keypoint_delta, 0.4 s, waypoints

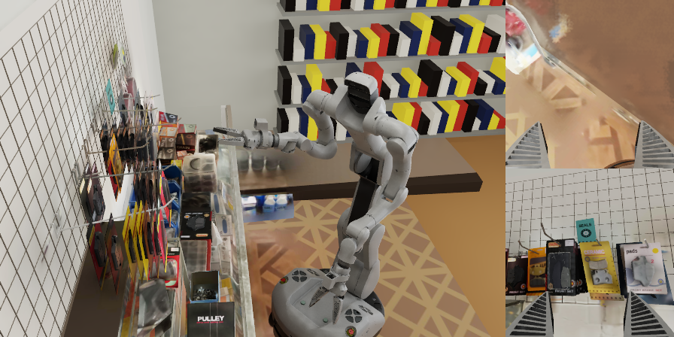R -144 947 1631, -93 -26 -27, -28 0 96, 95. L 307 1627 1251, -33 87 -36, -71 2 71, 119. Base. Camera 1446, 0 56 83, 100 0 0

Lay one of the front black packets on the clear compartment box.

R500500500501500496499500504 L500500500 B514489522
